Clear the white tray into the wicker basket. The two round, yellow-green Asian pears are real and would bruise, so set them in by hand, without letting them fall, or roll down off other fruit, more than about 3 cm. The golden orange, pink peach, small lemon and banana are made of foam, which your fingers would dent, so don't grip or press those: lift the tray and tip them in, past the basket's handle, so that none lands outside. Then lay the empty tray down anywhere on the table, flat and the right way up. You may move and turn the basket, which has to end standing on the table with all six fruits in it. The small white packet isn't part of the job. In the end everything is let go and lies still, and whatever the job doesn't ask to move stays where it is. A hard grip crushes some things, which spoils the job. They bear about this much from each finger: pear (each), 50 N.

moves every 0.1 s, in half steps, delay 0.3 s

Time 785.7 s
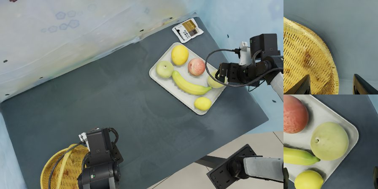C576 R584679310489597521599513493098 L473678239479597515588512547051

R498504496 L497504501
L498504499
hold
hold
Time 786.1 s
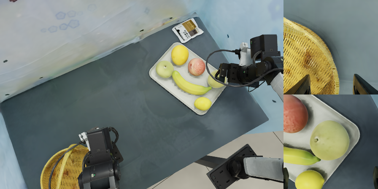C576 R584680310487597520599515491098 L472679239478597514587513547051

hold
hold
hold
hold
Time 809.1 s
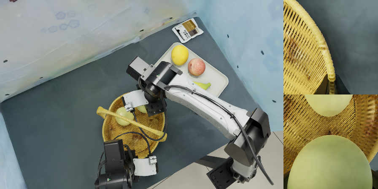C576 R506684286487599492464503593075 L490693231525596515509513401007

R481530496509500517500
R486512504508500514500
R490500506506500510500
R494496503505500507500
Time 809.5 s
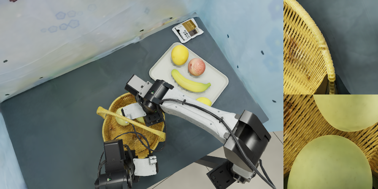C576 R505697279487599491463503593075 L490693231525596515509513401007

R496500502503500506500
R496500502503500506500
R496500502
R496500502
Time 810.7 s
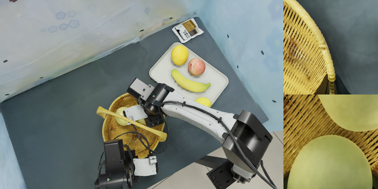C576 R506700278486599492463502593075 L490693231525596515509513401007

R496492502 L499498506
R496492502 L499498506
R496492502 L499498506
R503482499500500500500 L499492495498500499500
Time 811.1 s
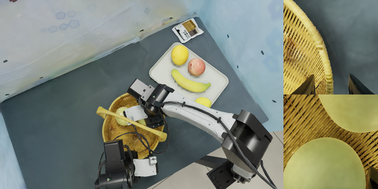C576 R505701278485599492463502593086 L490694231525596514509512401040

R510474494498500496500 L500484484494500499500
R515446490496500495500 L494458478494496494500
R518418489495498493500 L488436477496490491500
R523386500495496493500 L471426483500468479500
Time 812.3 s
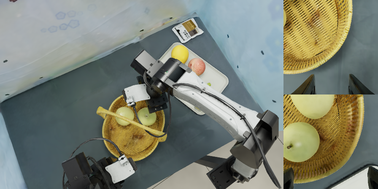C576 R507677292478598499470495595086 L477678226533591527554506416040

R554482522510574538500 L457450498504432456500
R556484527510574538500 L456452500506430457500
R557486528512574539500 L456452500506430457500
R558486531512576539500 L453452501506430457500
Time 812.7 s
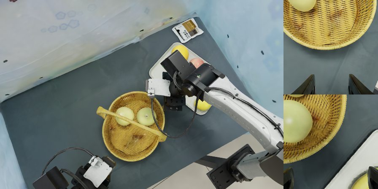C576 R523678293470595507504494600086 L469673224534585540581495441040

R560486532512576539500 L451450502508430458500
R561484535513576537500 L449448501510430459500
R566484538516576537500 L449452501509430461500
R569486537517578535500 L451452502508438466500
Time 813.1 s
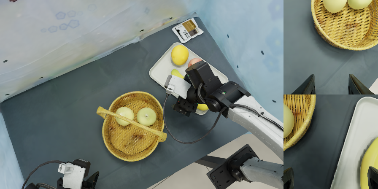C576 R535681293462590522541495591086 L462667223531579552595480475040

R573488537516578532500 L450452503510444471500
R575488538516580532500 L462460506511460481500
R578486540519580532500 L473470507511474488500
R582488538519582532500 L488480509511488493500
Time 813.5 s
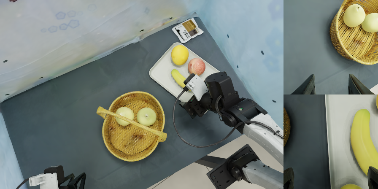C576 R547684293460583538571501570086 L455661222523575562593464509040

R582486538519582532500 L491482511511494497500
R585486537519582532500 L493482512512498500500
R586486535520582530500 L493484512511500502500
R588486535520582530500 L493484512511500502500
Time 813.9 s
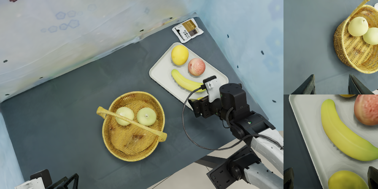C576 R558688294467577554591511540086 L452658222519574564588458522040

R589486533522582531500 L494484510511500502500
R589486533522584531500 L494486510510500503500
R591486529523584529500 L493490508507500504500
R591484529523582529500 L494492506505500503500
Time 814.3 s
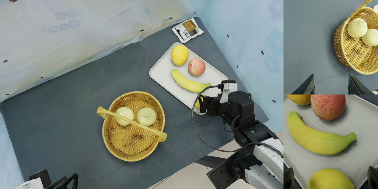C576 R570691295480572566597523504086 L452658222519573565587457523040

R595486527522582526500 L495494504
R588490523518576524500 L497496501
R581496519516570521500
R564500514511552513500
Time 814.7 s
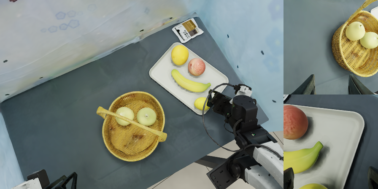C576 R581694296497568573588536470086 L451657223519571568587456522040

R550500510509538505500
R534492508507524500500
R527490509506516497500
R526488508506514497500
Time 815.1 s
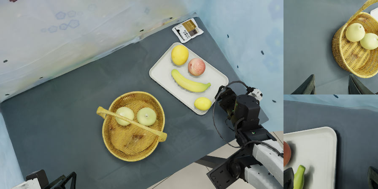C576 R589695298511567573572545448086 L451656223519571568587456521040

R524488507505512496500
R521488507506510494500
R519490506506510494500
R517490507505508496500
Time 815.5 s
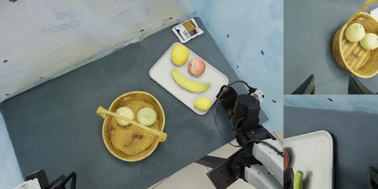C576 R591696298513567573569547445086 L451656223519571568587456521040

R513492505504506498500
R507494504
R501496503
R498496503
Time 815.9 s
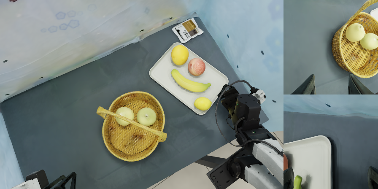C576 R593695298517565574568546443086 L451656223519571568587456521040

R496498502
R496498502
R496498502
R496496502
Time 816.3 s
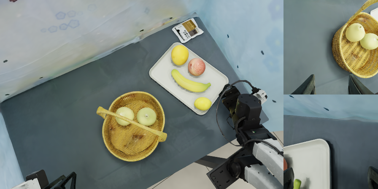C576 R594695298519565574568546443086 L451656223519571568587456521040

R496498502
R497498501
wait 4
R499496506503500499460
R497496510506502501460
R494500515506504501467
R490508517506504501486
R483514518506502501493
R482516520509502501500
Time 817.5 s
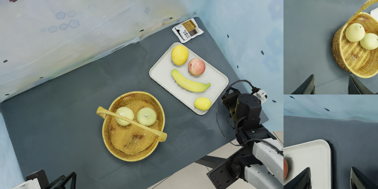C576 R594695299519564574567547443043 L451656223519571568587456521040

R482522520509502501500
R484528516507502500500
R485536510
R488540505501502498500
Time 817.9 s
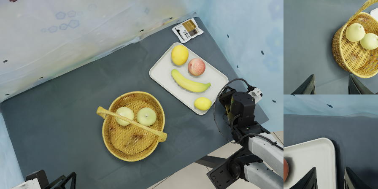C576 R591698302519563575566548443033 L451656223519571568587456521040

R492536498
R497528494498500499500
R500522493
R502522489
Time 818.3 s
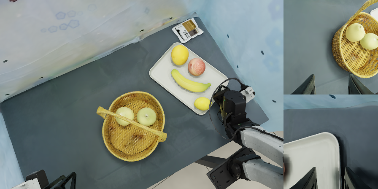C576 R588703305519563575567548443033 L451656223519571568587456521040

R502528485
R500530484495500497500
R501528482493500496500
R502526480493500496500
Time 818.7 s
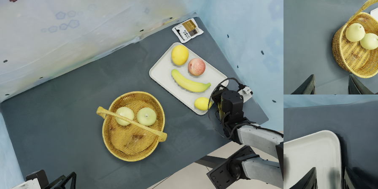C576 R587705306518562576566549444033 L451656223519571568587456521040

R502520480493500496500
R502520480492500498500
R503520479492500498500
R505522480492500498500
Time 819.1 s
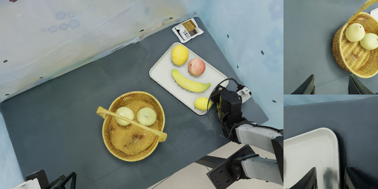C576 R587707306519562576566549444033 L451656223519571568587456521040

R505522480490500497500
R505520480490500497500
R505520480490500497500
R504520481490500497500
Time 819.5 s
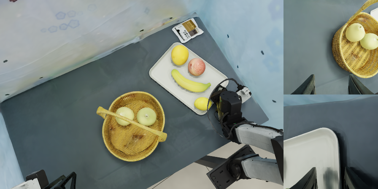C576 R587707306519562576566550444033 L451656223519571568587456521040

R504520481490498497500
R503520483490498497500
R504520486490498497500
R504518486490500497500
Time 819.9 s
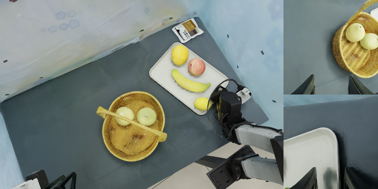C576 R587707305519561577566550444033 L451656223519571568587457521040

R504520486489500498500
R504518486489500498468
R503518488490498497468
R499510495496498500488
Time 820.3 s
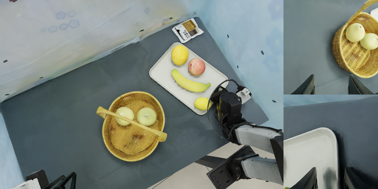C576 R587707305519561577566550444033 L451656223519571568587457521040

hold
R498504499
R498504499
R498504499
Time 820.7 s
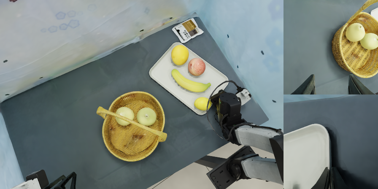C576 R588709304520563575567547442004 L451656223519571568587456521040

R498504499
R498504499
R498504499
R498504499
R498504499
R498504499
R498504499
R489470519512500507497
R482436540525500512497
R476396551532498516497
R467358562542494519497
R460334565540488518497
R453318574541482517497
R442294584543474518497
R438280584545470519497
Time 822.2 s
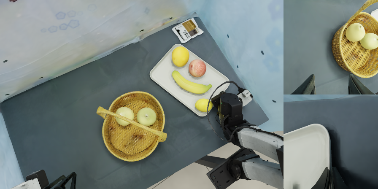C576 R588706301520565573568544441004 L451656223519571568587456521040

R431272587547458518497
R425266591550450517497
R421282598551438515497
R420292604553432512497
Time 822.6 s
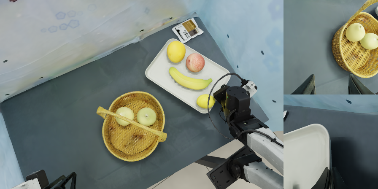C576 R584691306513565575574545449004 L451656223519571568587456521040

R419316606553430512497
R414338605550428510497
R408356600545428510497
R407360599544428512497
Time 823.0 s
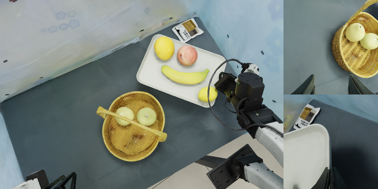C576 R577677314493563577583547470004 L451656223519571568587456521040

R401360596545428514497
R398364594544428516497
R395370587541428517497
R391378581537426516497
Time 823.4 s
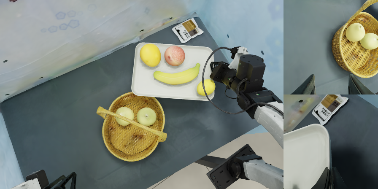C576 R568677324471566570589545494004 L451656223519571568587456521040

R386384570536426518497
R382388561533426519497
R380394549530428520497
R376398539526428522497
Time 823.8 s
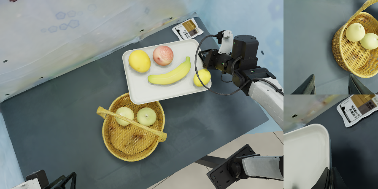C576 R557676335452566558587546520004 L451656223519571568587456521040

R381402526524432523497
R388406519519434523497
R398420508516438521497
R403430500511440520497
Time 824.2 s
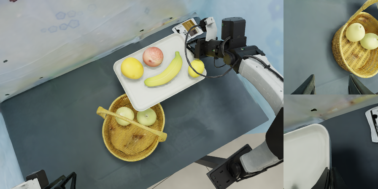C576 R546676343440566545579545540004 L451656223519571568587456521040

R409444489507442520497
R410450483504442521497
R415450483503446523497
R418446483503450523497
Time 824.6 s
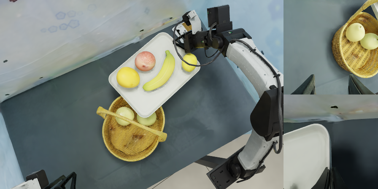C576 R533677347431567527566544561004 L451656223519571568587456521040

R431440488504462525497
R441434494506472526497
R457426494505480528497
R465422493504486530497
